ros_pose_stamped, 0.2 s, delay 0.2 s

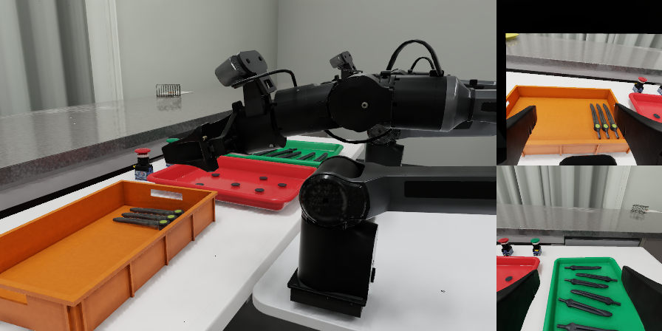R 194 -306 196, 98 -7 -18, -5 -100 8, 100. L 192 295 181, 97 6 -25, 7 -100 5, 100. Camera -89 745 293, 39 -88 -27, -91 -41 0
right_pose: {position: {x: 0.1939, y: -0.3055, z: 0.1957}, orientation: {x: 0.767, y: 0.004, z: 0.639, w: 0.046}}
right_gripper: {position: 0.0998}
left_pose: {position: {x: 0.1920, y: 0.2951, z: 0.1815}, orientation: {x: -0.789, y: -0.045, z: -0.612, w: 0.002}}
left_gripper: {position: 0.0998}

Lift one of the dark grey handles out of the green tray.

right_pose: {position: {x: 0.2073, y: -0.3072, z: 0.1987}, orientation: {x: 0.813, y: 0.058, z: 0.574, w: 0.084}}
left_pose: {position: {x: 0.2030, y: 0.2941, z: 0.1865}, orientation: {x: -0.821, y: -0.049, z: -0.568, w: -0.002}}
